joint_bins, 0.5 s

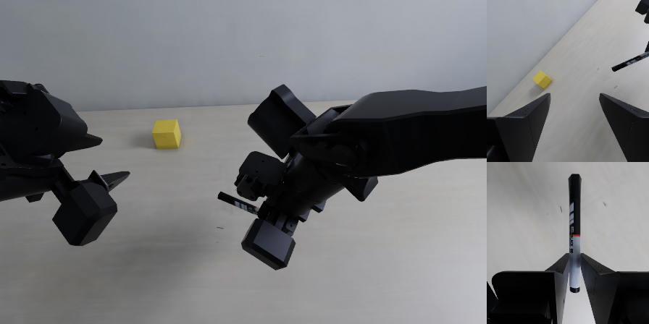R joints 45 85 50 -33 -1 -18, 228 -65 95, 25 29 -92, 88 -47 9, 11. L joints -31 42 39 -31 -4 26, 238 167 228, 74 -36 -57, -63 -66 -40, 62. Camera -6 -24 456, 71 1 -70, -1 -100 -2

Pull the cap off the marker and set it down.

118 121 157 91 110 56 0 62 157 107 171 117 183 155
